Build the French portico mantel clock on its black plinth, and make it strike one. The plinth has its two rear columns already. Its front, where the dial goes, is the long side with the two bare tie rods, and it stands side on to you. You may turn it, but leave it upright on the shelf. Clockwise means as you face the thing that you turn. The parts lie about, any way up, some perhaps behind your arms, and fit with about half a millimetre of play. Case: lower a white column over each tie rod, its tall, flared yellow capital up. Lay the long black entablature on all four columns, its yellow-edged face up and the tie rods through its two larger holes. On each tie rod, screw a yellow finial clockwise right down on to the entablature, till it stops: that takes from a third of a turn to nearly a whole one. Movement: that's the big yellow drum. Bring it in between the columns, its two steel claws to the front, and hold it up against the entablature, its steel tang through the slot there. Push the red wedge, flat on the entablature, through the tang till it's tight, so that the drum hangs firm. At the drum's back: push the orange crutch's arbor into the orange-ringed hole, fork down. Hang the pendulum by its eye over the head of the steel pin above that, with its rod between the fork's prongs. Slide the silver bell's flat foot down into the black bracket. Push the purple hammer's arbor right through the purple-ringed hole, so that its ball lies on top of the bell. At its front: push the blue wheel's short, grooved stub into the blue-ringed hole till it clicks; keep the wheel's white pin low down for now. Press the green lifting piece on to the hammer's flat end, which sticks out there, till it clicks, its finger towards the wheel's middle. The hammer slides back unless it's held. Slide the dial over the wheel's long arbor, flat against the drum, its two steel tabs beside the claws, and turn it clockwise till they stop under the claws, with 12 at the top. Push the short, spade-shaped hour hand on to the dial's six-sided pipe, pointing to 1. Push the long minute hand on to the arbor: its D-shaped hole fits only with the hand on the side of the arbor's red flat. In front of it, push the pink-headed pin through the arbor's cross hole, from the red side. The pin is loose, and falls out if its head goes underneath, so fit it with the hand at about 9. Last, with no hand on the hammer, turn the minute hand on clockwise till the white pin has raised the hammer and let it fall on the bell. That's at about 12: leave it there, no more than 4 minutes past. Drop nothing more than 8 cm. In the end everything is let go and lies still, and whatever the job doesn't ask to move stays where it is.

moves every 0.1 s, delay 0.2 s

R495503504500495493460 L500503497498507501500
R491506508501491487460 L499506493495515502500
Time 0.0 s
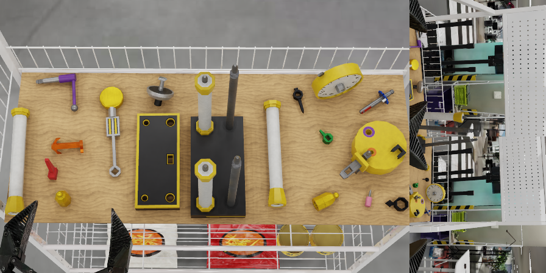C570 R578702285490505599599503510095e579687136 L463702306507508599600503493094e439701157

R491507510501490485460e548500512 L494506491494516504500e457485502
R491508510501489485468e554496514 L494505492495516504500e459484504
R488508509501488485484 L496506492495517503500
R489508510500489485492 L494508492494516503500
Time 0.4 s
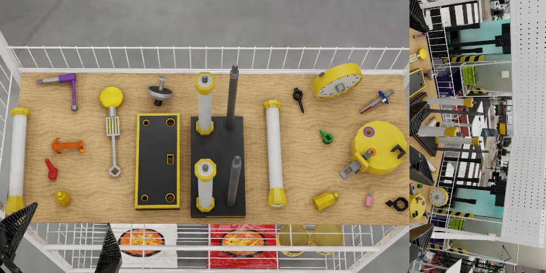C570 R575704288479507598596485522054e590687140 L463705303527515595596503472094e428697157

R489507510500489485500 L494509492494516504500
R490507510501489485500e528499519 L495508492494516503500
R491508510501490485500 L494508493495516503500
R489507510501489485500 L494508494495516503500
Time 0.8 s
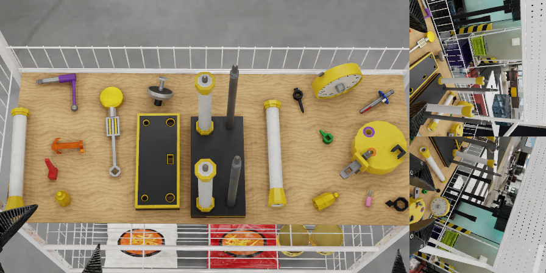C570 R570708292465512593586464537042e603687147 L463708298550524583585503448094e415692160

R489507510501489485500 L494508494494516503500
R490507510501489485500 L494507494494516503500
R490508510501489485500 L495504497497509502500
R490507510501490485500 L496501501
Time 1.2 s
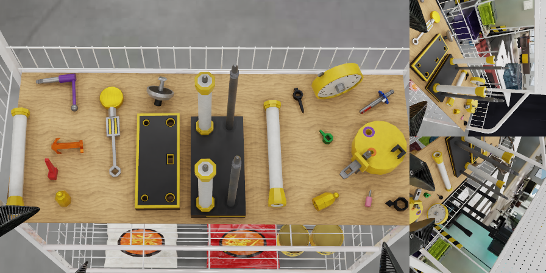C570 R566711295454519587568445549042e613686156 L462711295568532565569500428094e405686167

R490507510501490485500
R490507510501489485500
R490508510501489484500
R490507510501489484500
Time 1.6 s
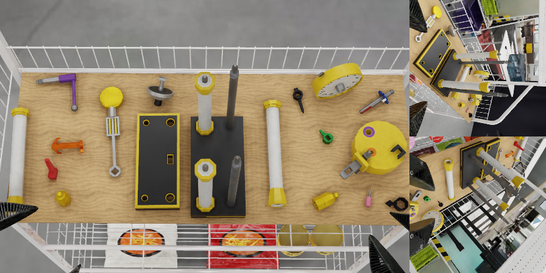C570 R561714299446529579546431556042e621684166 L461711294571534562566500425094e402685170

R489507510501489485500
R490507511501489485500
R490507510501489485500
R490506510501489485500
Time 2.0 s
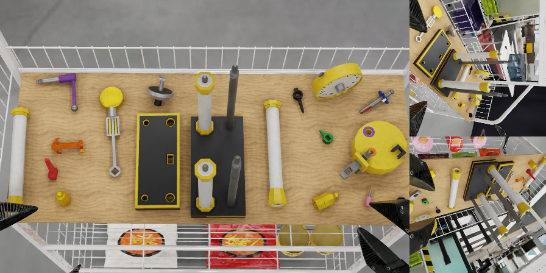C570 R557718303442541570519423561042e627682178 L461711294571534562566500424094e402685170

R489506510501489485500
R490505511501489485500
R490506511501489485500
R490506511501490485500
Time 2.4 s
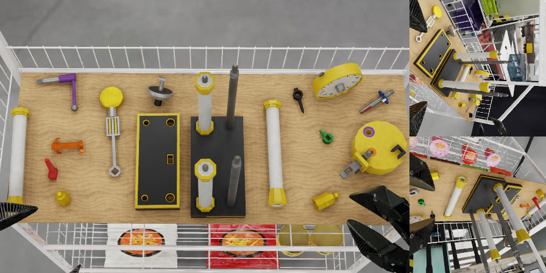C570 R553721306442553561491421560042e629680190 L461711294571534562566500424094e402685170

R490506511501490485500
R489505511501489486500
R489506511501489486500
R490506511502489485500
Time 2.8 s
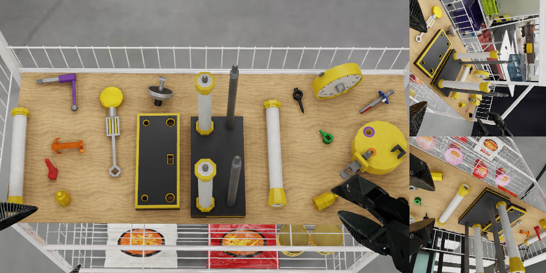C570 R549724310446565553464425556042e628680202 L461711294571534562566500424094e402685170

R489506511502489485500
R489506511501489485500
R489506511501489485500
R490505512501489485500
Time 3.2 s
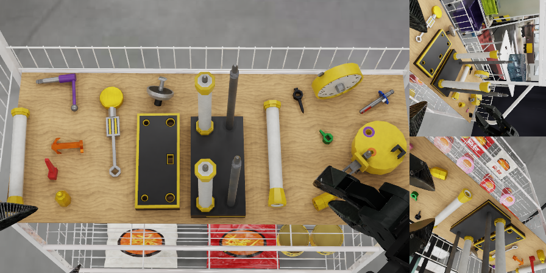C570 R545728314454576547440435546042e623680214 L461711294571534562566500424094e402685170

R490506511501489485500
R490506512501490485500
R490506511501490485500
R490505511501489485500
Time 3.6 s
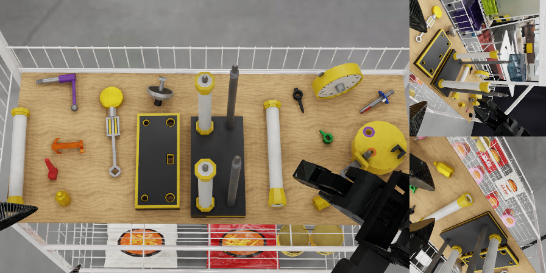C570 R541731317465584541420450534042e617680226 L461711294571534562566500424094e402685170

R491506511501489485500
R491506511501489485500
R491507510501489485500
R491506511501489485500
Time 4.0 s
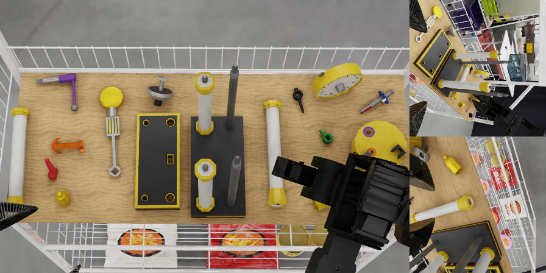C570 R537734321478590539407469519042e608677237 L461711294571534562566500424094e402685170

R491507511500490485500
R492507511501490485500
R496504507501494491500
R499505505500498496500
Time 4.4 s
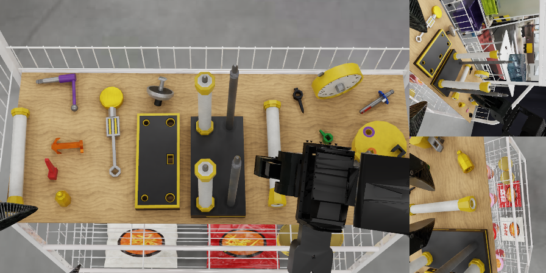C570 R532737325492592538400490503042e598674246 L461711294571534562566500424094e402685170

R501507505
R498507504500498498500
R499507504
R499506503500499498500
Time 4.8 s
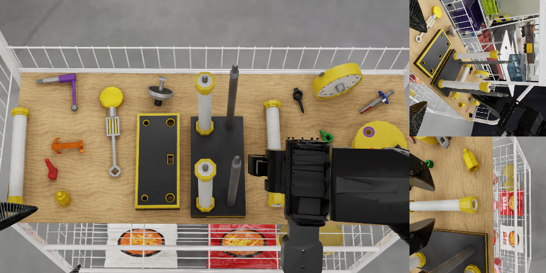C570 R532740327497592538400497499042e593672249 L461711294571534562566500424094e402685170

R500506503
R498505504500499499500
R499503502
hold
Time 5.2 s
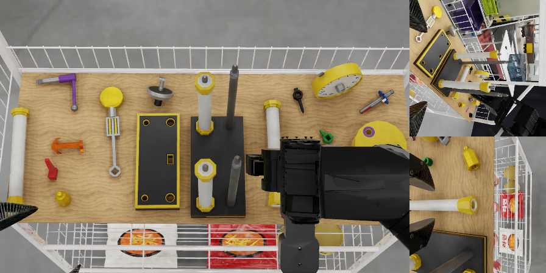C570 R531742329498593538400499497042e591672250 L461711294571534562566500424094e402685170

hold
hold
R500508504
R500516508
R501518508
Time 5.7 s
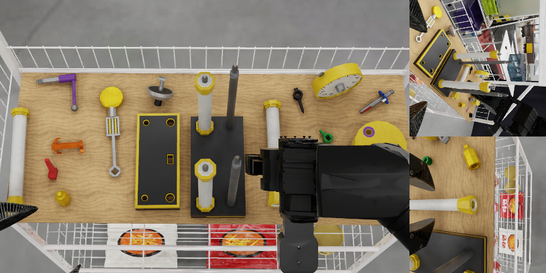C570 R531743329498592538400499497042e590671251 L461711294571534562566500424094e402685170

R501516507
R501512505
R501508503
R500505503
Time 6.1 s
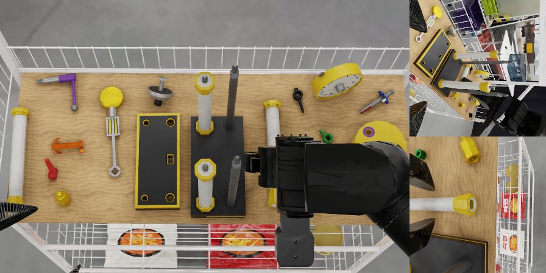C570 R531750332498593538400499496042e587672251 L461711294571534562566500424094e402685170

R500503502
R500502501
R500501502
R499501501501500499460
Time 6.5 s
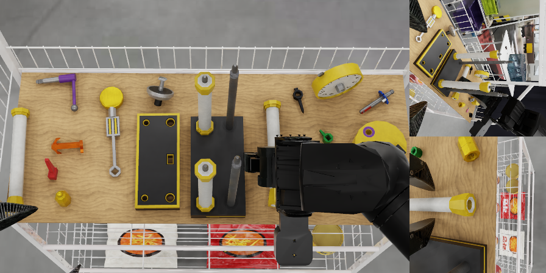C570 R531752333498593538400500496042e585672252 L461711294571534562566500424094e402685170

R500500501501500499460
R499500499500500500469
R501501499499500500483
R501501499499500500483
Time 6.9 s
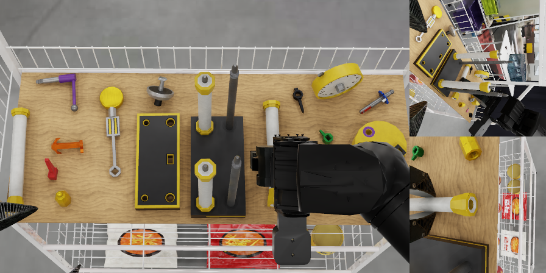C570 R530752333499592539400500496018e585672252 L461711294571534562566500424094e402685170

R501501499500500500483
R501497498
R501492496
R499483494
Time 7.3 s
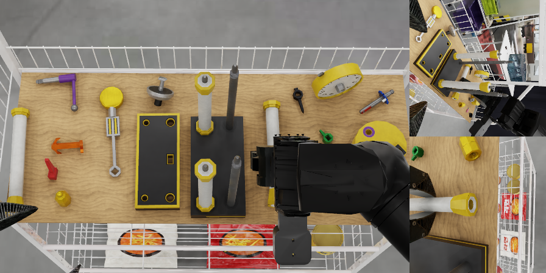C570 R531752333499592538400500496018e585672252 L461711294571534562566500424094e402685170

R499477493
R498484496
R498495499
hold
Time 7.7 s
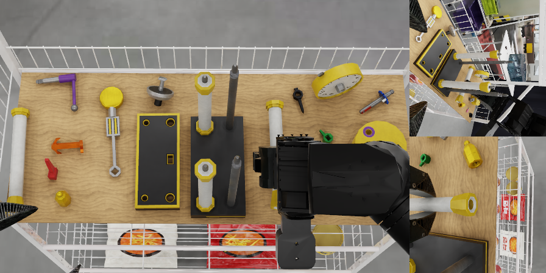C570 R531745331499592538400501496018e588671251 L461711294571534562566500424094e402685170

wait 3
R499487501499502502490
R498474501498504504490
R497470505496508508490
R496474506494511511490
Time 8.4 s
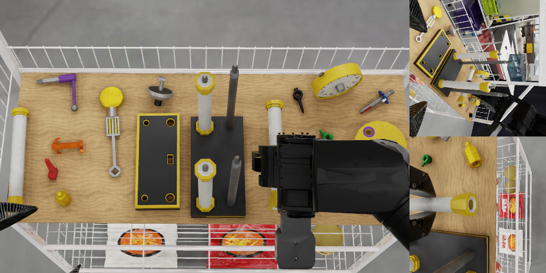C570 R530742330498593537400499498018e589671251 L461711294571534562566500424094e402685170

R497477508494512511490
R495478507494512512490
R495478506494513512490
R496478506494513512490
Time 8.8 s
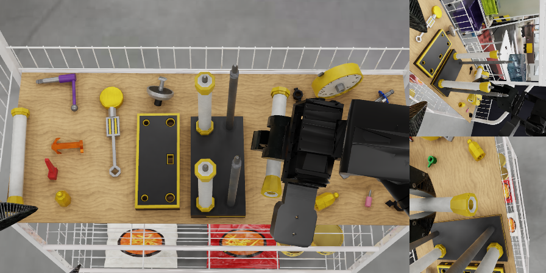C570 R528732332489595529402484514018e589669253 L461711294571534562566500424094e402685170

R494479505493512512490
R495480505493512512490
R495479506494512512490
R495479505493512512490
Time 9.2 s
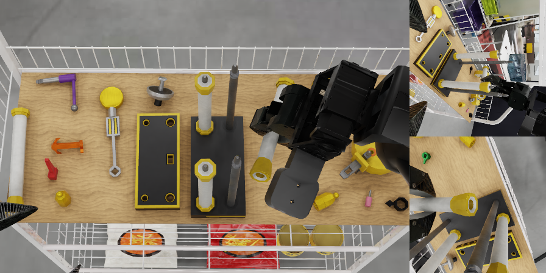C570 R526723333477595522411470534018e588668253 L461711294571534562566500424094e402685170

R494480504493512512490
R494479505493512512490
R494479504493512512490e505497500
R494478505494512512490e507497500
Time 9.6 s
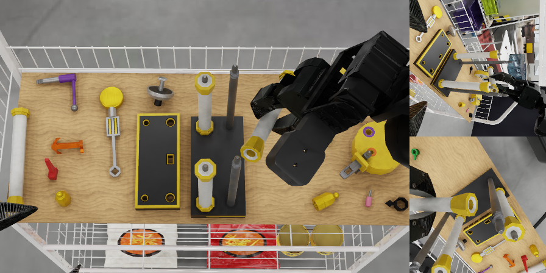C570 R524714335464592517425460553018e588668253 L461711294571534562566500424094e402685170

R496478505494512511490
R494478505494512512490
R494479504493512512490
R493478504493512512490
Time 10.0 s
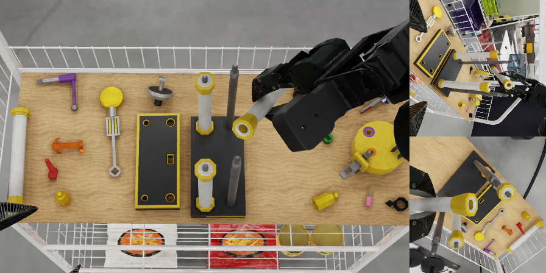C570 R521705337451586516444455570018e589668253 L461711294571534562566500424094e402685170

R493477504494512512490
R493478504494511513490e505500498
R493478504493511513490e506499499
R497479505493512510490
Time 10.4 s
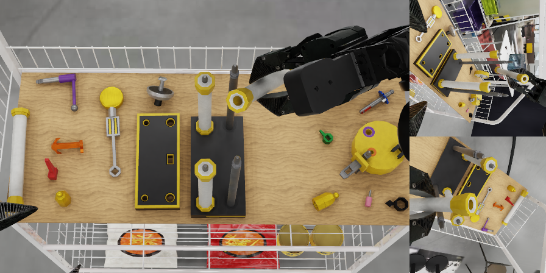C570 R519696339439578517466456583018e589670252 L461711294571534562566500424094e402685170

R494476505494512511490
R492477504494512513490
R493478504494512513490
R494478504494511512490
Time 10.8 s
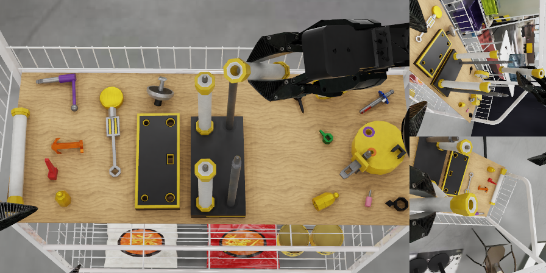C570 R517687341430569521489462592018e589671251 L461711294571534562566500424094e402685170

R493477504494511512490e499501500
R493477505494512512490e500500500
R496478505494512511490
R494476504494512512490
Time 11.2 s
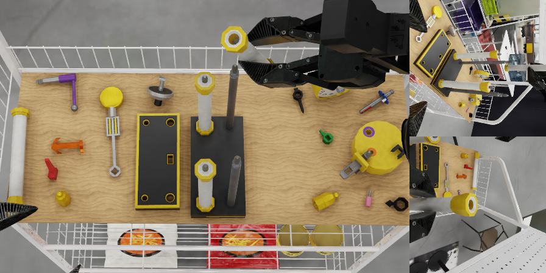C570 R514678343423558527512472595018e587673251 L461711294571534562566500424094e402685170

R493477504494512513490
R493476504494511513490
R495479504493511512490e494500501
R495480504493512512490e494500501
